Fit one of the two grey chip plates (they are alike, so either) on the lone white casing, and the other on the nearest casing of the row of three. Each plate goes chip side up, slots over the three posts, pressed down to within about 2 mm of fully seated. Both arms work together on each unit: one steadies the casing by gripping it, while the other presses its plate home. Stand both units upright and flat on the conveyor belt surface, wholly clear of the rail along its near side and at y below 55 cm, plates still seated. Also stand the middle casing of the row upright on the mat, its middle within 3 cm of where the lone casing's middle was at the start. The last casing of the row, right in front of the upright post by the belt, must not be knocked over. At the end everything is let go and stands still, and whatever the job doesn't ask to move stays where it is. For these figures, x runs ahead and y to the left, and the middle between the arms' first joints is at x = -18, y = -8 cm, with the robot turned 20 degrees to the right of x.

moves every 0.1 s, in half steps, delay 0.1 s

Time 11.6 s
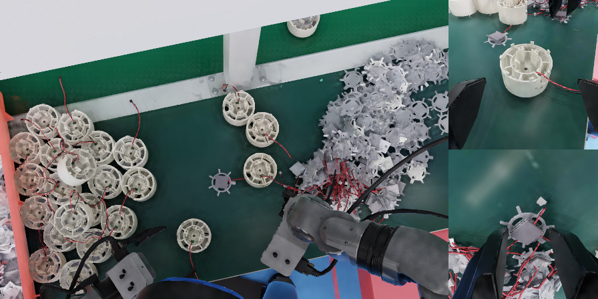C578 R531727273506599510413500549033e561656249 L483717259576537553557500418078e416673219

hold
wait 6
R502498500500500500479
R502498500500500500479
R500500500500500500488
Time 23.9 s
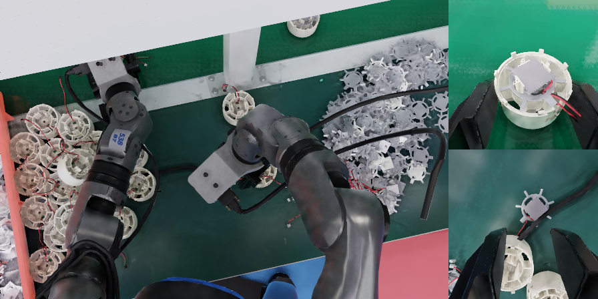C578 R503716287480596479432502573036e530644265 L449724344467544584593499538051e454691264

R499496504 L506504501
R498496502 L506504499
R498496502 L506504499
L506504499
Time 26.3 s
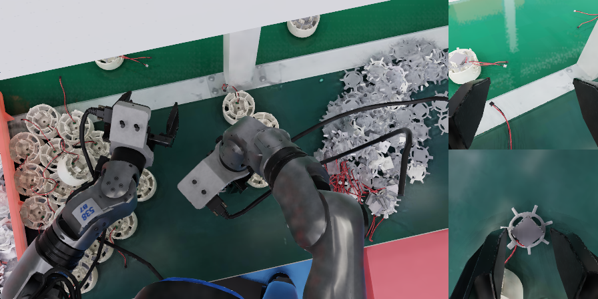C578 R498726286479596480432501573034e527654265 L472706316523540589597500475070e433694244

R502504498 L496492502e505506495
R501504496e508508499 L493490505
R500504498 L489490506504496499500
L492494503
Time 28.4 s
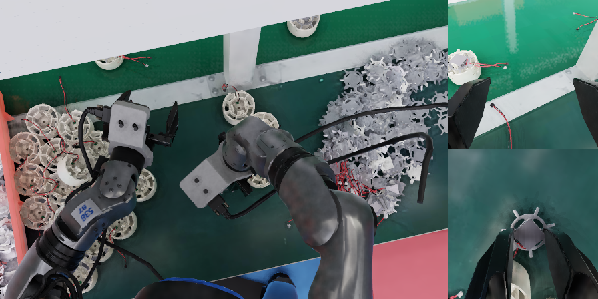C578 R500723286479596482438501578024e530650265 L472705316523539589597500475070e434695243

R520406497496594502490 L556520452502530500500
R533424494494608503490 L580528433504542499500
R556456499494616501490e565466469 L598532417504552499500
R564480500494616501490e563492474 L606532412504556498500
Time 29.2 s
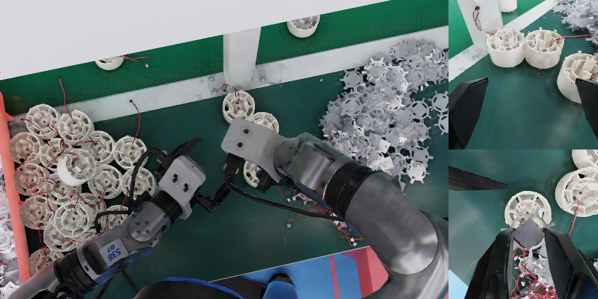C578 R515709289476596511544501590024e546636259 L500715294565535567572500431074e433696238

R496510502 L552522451500528500500
R492504503e506514501 L536516465498520500500
R494500503e506512501 L518510480498510500500
R494496503 L510506487e507506491
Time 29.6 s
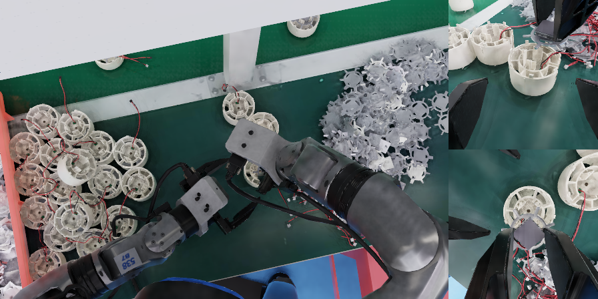C578 R515712289476596511548502588024e547638259 L508718286575535556560500420074e435697238

R495492507 L505504491
R495496505 L501504494
R494496503 L499506496
R496498502 L501506494
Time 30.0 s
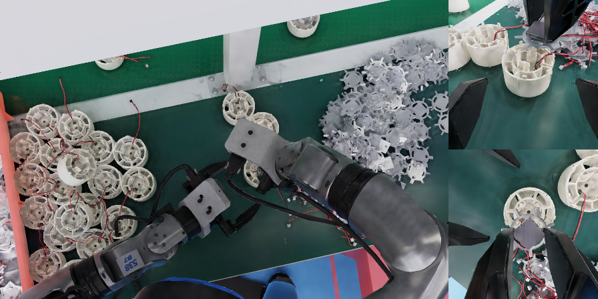C578 R515711289475596511548502588024e548639259 L509718286575535556559500420074e436697237

L501504494
L501504496
hold
hold
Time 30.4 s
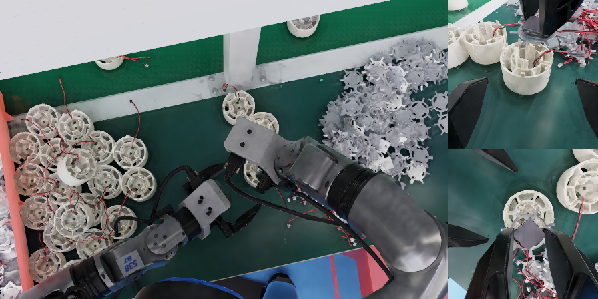C578 R515711289475596512547501588024e548639259 L509718285576535555559500419074e436697237

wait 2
R498502500 L502504504502498498500
R498504502 L505508509502494498500
R495508505 L515510520505492493500
R493510505500502500490 L522514527509492491500
R493512505 L526512533513494488500
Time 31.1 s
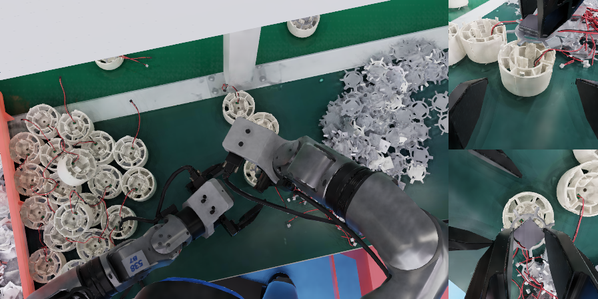C578 R514712290475596512547501588024e547640259 L511721287575533558561499421074e439699237

R493514507 L528508529513498488500
R495514505 L523504521509500491500
R499512504 L516502514507500493500
R500508502 L509498507505500495484
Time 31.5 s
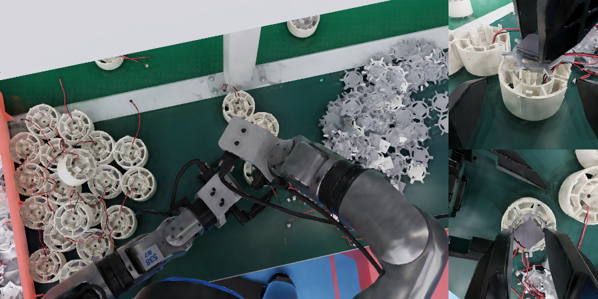C578 R513714291475596512548501588024e546642260 L515723291575525561563499423074e444701238

R502506500 L504496503504502498484
R502504500 L502494504502502498472
L504494503502500498480
L502494504502500498489
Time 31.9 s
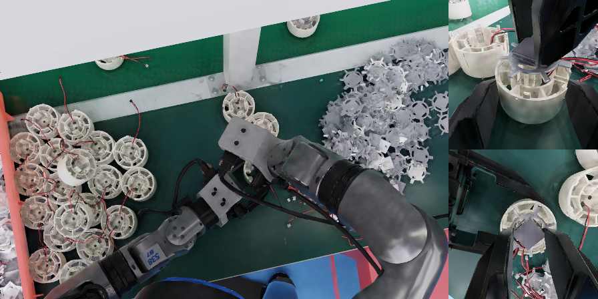C578 R513715291475596512548501588024e546642261 L515723292576524561563499422051e445701239

L501494504502500500489
L502494502502500500489
L502494502
L502496500
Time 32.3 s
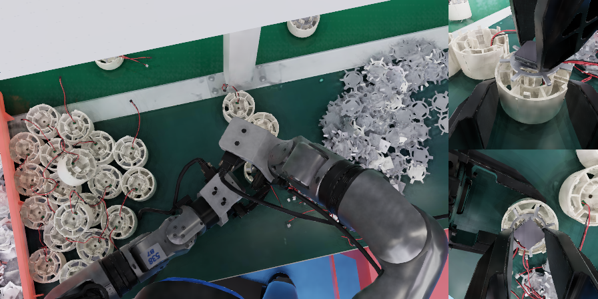C578 R513715291475596512548501588024e546642261 L516723292576523561563500422051e445701239

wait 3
R500496500
R500492500
R500492500
R500490502
R500492502
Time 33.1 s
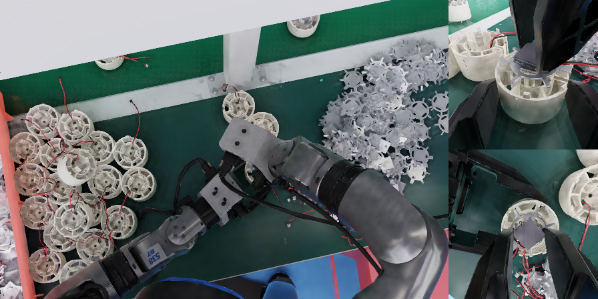C578 R513715291476596512548501588024e546642261 L516722292576523561563500422051e445701239

R500492502
R500496502
R500500502
hold
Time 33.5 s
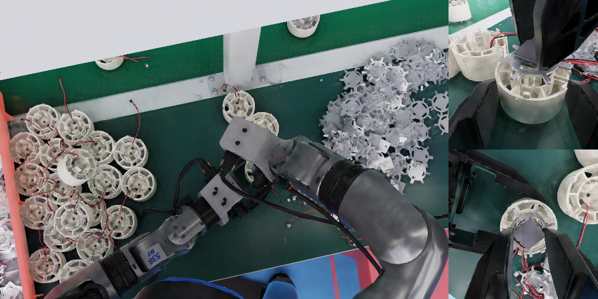C578 R513715291476596512548501588024e546642260 L516722292576523561563500422051e445701239

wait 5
R498502500
R498504500
R500506500
R500506500
R500506500
R500506500
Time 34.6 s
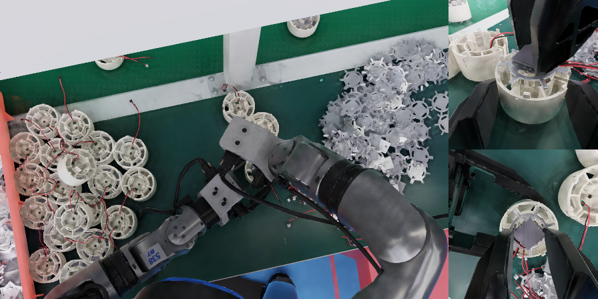C578 R513716291475596512548501588024e546643261 L516722292576523561563500422051e445701239

R500508500
R500510500
R500508500
R500508500
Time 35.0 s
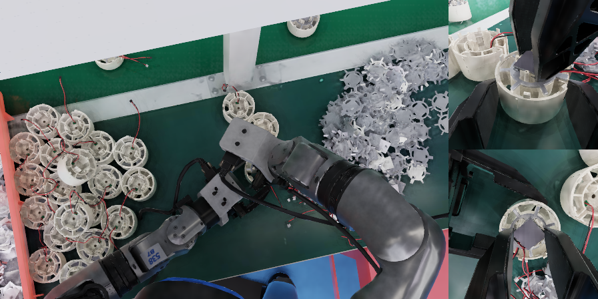C578 R513717291475596512548501588024e545644261 L516722292576523561563500422051e445701239

R500510500
R502510500
R502508500
R500500500 L502496500
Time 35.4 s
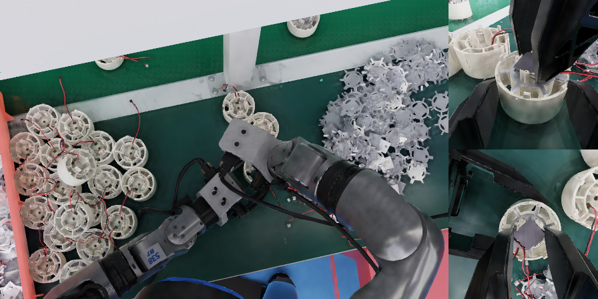C578 R513718291475596512548502588024e545644261 L515723292575524561563500422051e445701239

L502496500
L502496500
L502496500
R500498500500500500514 L502496500
R502494500500500500509
R504484501500500500505
R507476505
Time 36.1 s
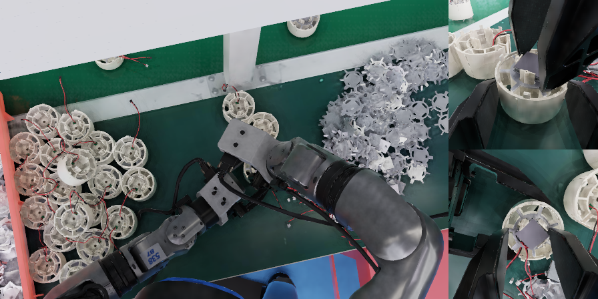C578 R513717291475596512547502588033e545644261 L515722292575523562563500423051e445701239

R523464507502502502504
R537454507503502506500 L496510501
R560462508503502508511 L492492501
R571476507505500509509 L486472502
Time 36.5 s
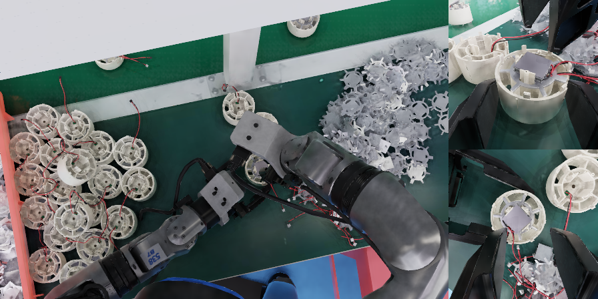C578 R518711292474596514550501587037e549640258 L516721292576522561563500422051e444701239

R576488510505500509514 L464436519498486500490
R576494508506500511511 L440416536494472501490
R557498517507502511516e535520475 L414434568492450503490
R541498523507502511511e524522483 L395464592492434503490
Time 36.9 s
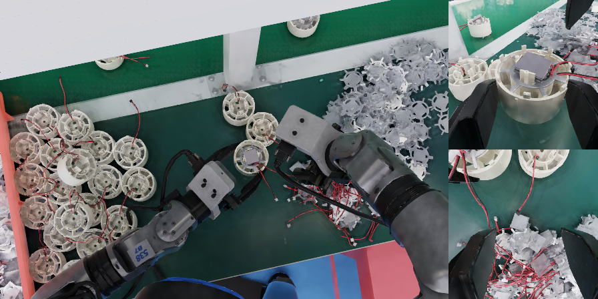C578 R531709294468593517551502586055e556640253 L509710296569523568570500429051e441700240

R492496535509502511514 L385496612491426505490
R461494545511502511510 L384504620493424505490
R437500542507504511511 L389518625491426505490e553508538
R430504539506506511507 L391528627489428506490e561500549
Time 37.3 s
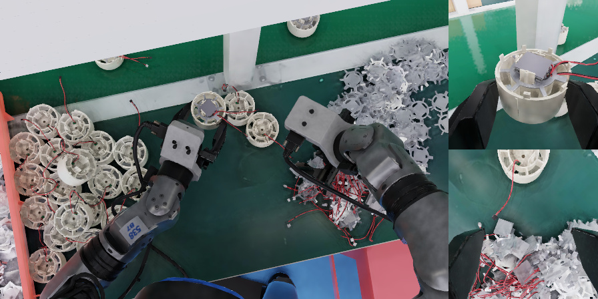C578 R530710299464591521551500586073e556644253 L492706315535526590593499464051e446700243

R444512531505506509506 L395536622489432506490
R459518527503506508500 L400542616491436505490
R476516519503504506500 L417552593492448503490
R486510516 L431560575492458503490
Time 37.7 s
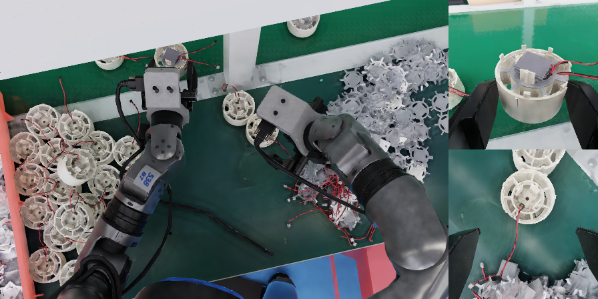C578 R520714304461589523553501585080e551648258 L478711336499531595600498501051e456698253

R495502509 L455564544495476505490
R497498506 L475564521497488504490
R499496504 L489546507
R498496502 L495528507
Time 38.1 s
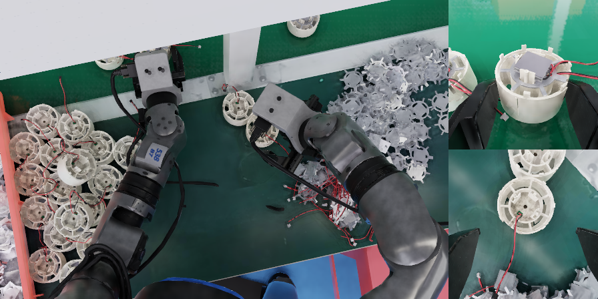C578 R520715305461589524553500585080e550649259 L470722343484534593599500517051e462694260

R496496501 L499508506
R496496501 L501502504
R498496502
hold
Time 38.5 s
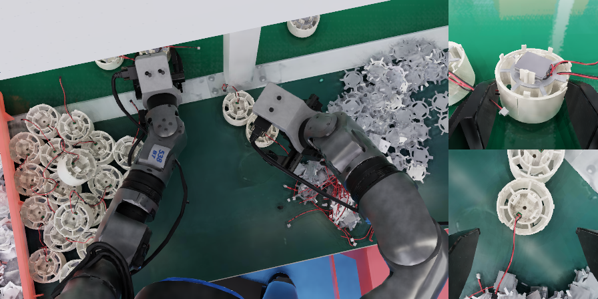C578 R519715305460588525553500585080e550649259 L470724344484533593598499517051e463693262

hold
hold
hold
hold
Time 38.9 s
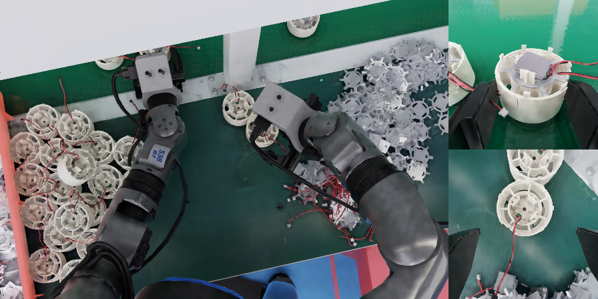C578 R519715305460588525553500585080e550649259 L470724344484533593598500517051e463693262

hold
R498502500 L498500500500500500520
R494504501 L498500500500500500520
R488512504 L502484488502506500514
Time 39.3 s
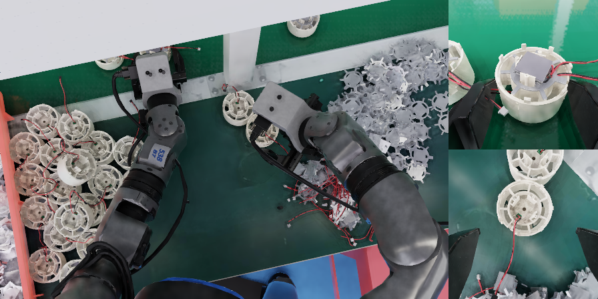C578 R519715306460588525554500584080e550650259 L470725344484534593599500517063e463693261

R484520504 L505470473502512500500
R483524506 L503432445500532498500
R487526508 L499398428495546495500
R487526510 L483386428489556495500
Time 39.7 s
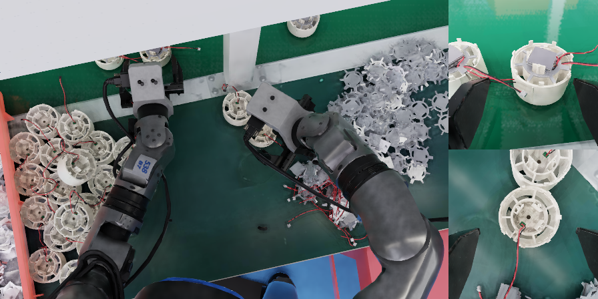C578 R517718306459588524554501584080e548652260 L467720337493536593600503507070e455697255

R489526511 L474392439481560494500
R491524509 L468426456481544496500
R493524507 L476454467485530494500
R497518504 L488480483493514493500
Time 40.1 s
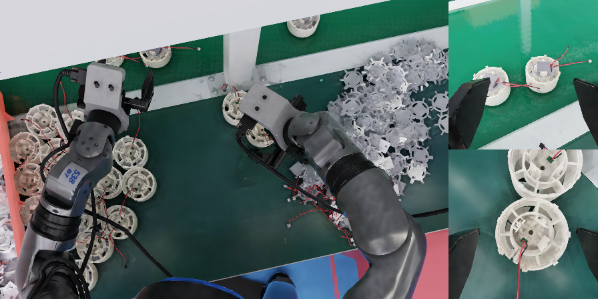C578 R514722308459588525554502584080e545656261 L462704328521544587597502476070e437693251

R499512504 L489488493
R500508502499498496480 L494494499
R500506498499498496480 L492496499
R501506496499498496489 L492496499
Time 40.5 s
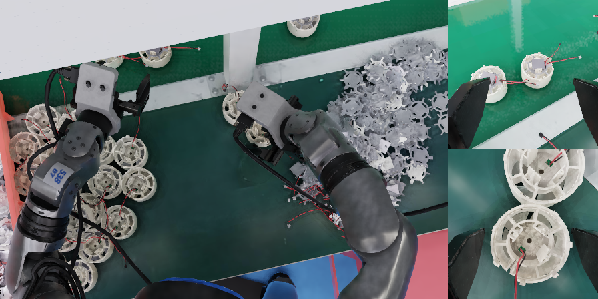C578 R513724309459587525555501584067e543657262 L462702327526546585596500471070e434692251

R503506496 L490496499
R504504498 L494496501
R504504499 L496496501
hold
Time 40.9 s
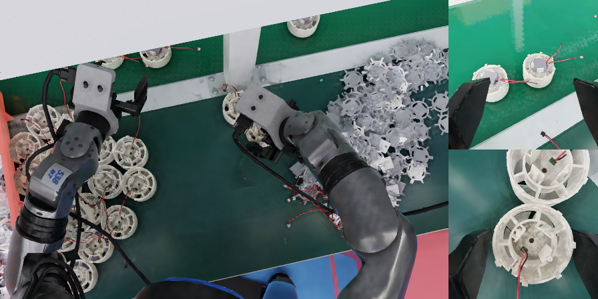C578 R513724308459588525554501584061e543657262 L461702327526545585596499472070e434692250

R500502500500500500478
R498500498500500500478
R498500498500500500488
R498500498500500500488
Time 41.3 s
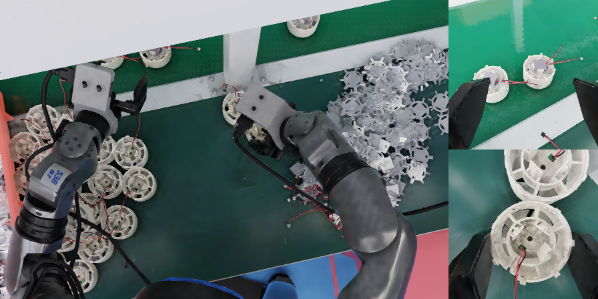C578 R514724308460588525554501584051e543657262 L461702327526545586596499472070e434692250

R498500498500500500488
hold
hold
hold
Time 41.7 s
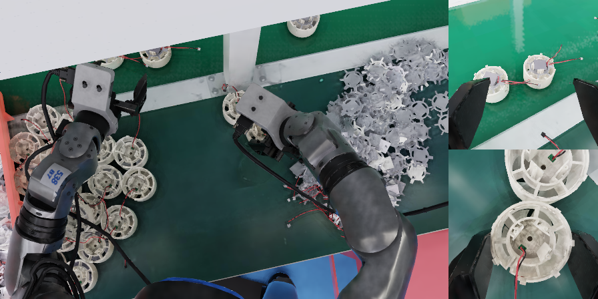C578 R514724308460588525554500584051e543657262 L461702327526545586596499472070e434692250

hold
R497488490500494500490
R493474481500490500490
R473462445500472500490
R457458419500458500490
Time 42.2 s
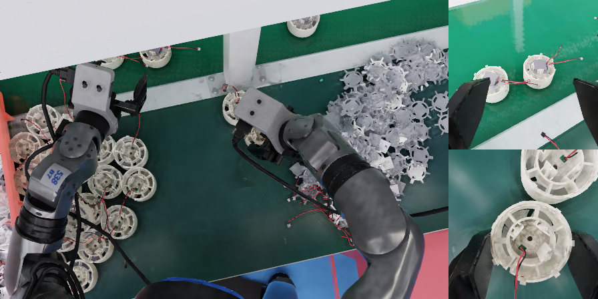C578 R513722305459588523550501586051e545655261 L461702327526545586596499472070e434692250

R435472389500444502490
R426486378500438502490
R424494379500434502490
R424496379502434502490e493504505
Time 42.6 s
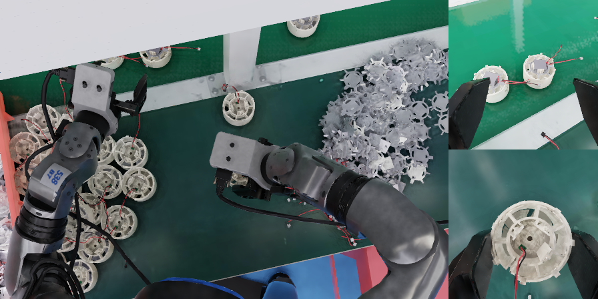C578 R503717286454588508520502598051e549649260 L461702327526545586596499472070e434692250

R429504388502438502490e483516510
R430504394502440502490
R448518426502452502490
R467532450502464502490
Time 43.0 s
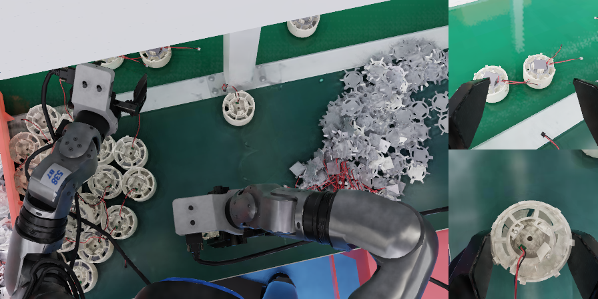C578 R491719267454588490483502599051e545650261 L461702327526545586596499472070e434692250

R483534478502480502490
R493528491500490502490
R496514499
R498506496
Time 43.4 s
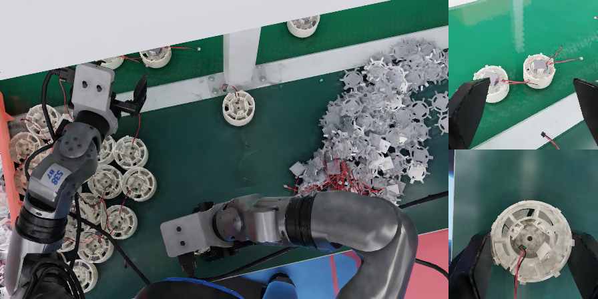C578 R488724263456589486471501596051e542654263 L461702327526545586596499472070e434692250

R495500495
R495500495
R497500494
R497500494
R497500494
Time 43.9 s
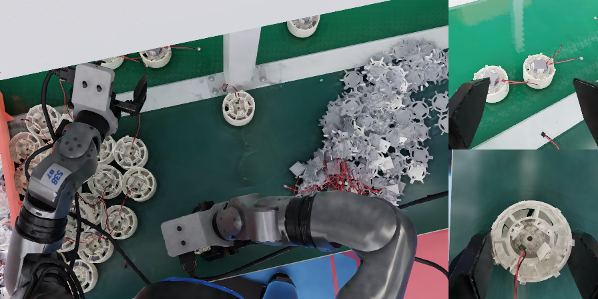C578 R488724263455588486471501596051e542654263 L461702327526545586596499472070e434692250

R498500496
hold
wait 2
R500498498500500500525
R500498498500500500525
